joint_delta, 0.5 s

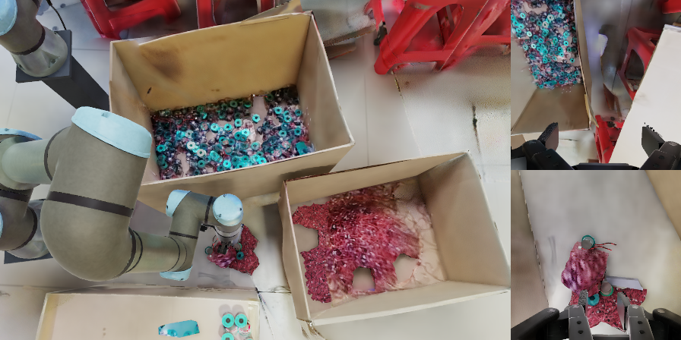R joints 72 -37 118 -170 -102 5, 488 -339 169, -9 -18 -98, 37 91 -20, 35. L joints 72 -126 111 -104 -83 -14, 377 318 825, 49 -2 -87, 3 100 0, 88. Camera 571 -405 1304, 3 25 -97, 99 -12 0

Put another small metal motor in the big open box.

R471658520347462482500
